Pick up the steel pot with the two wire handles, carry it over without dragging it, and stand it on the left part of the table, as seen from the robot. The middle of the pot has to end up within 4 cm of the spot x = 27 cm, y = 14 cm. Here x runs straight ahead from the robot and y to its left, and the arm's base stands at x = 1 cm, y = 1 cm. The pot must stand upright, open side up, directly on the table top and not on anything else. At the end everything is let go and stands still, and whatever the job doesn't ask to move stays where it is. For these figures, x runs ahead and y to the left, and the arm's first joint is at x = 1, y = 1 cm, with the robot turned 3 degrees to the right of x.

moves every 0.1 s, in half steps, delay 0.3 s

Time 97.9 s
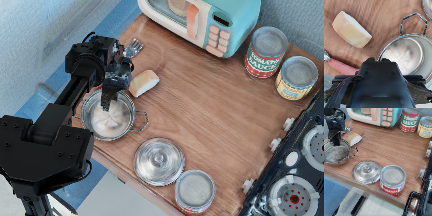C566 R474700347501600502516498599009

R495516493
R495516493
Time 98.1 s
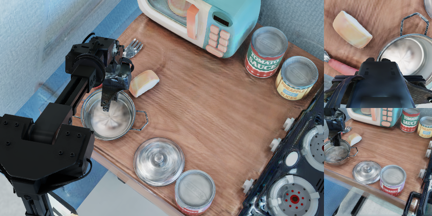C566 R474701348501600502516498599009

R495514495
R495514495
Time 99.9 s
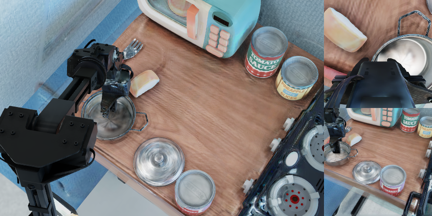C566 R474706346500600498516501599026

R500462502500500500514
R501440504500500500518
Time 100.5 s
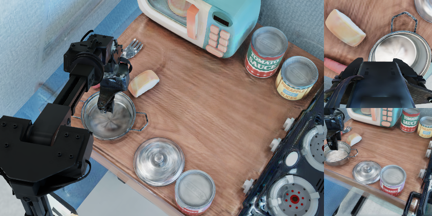C566 R473697345500600496516504599046

R503480504
hold
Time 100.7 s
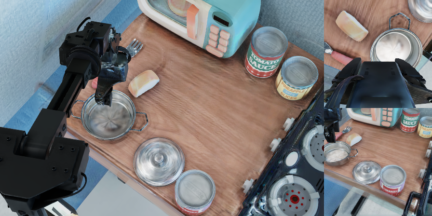C566 R473689346500600497516503599049

hold
hold
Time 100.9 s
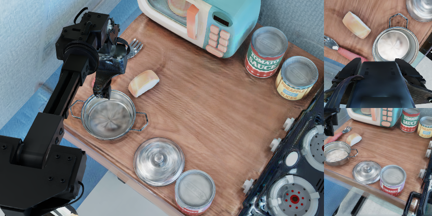C566 R474685346500600498516502599049

hold
hold
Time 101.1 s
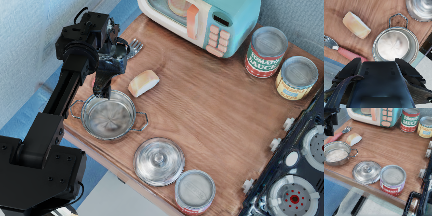C566 R474685346500600498516502599049

hold
hold
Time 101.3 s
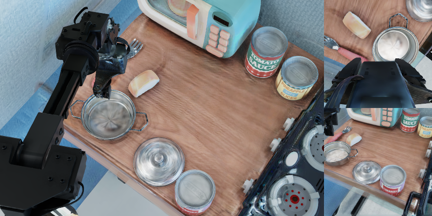C566 R474685346500600498516502599049

hold
hold
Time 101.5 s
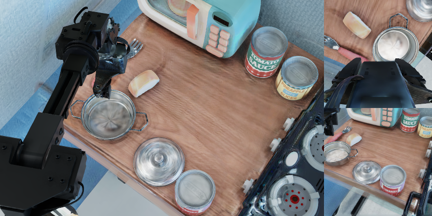C566 R474685346500600498516502599049

hold
hold
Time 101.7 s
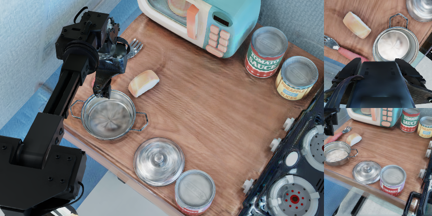C566 R474685347500600498516502599049

hold
hold
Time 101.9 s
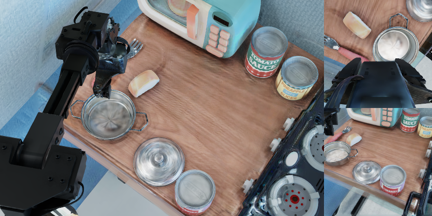C566 R474685347500600498516502599049

done
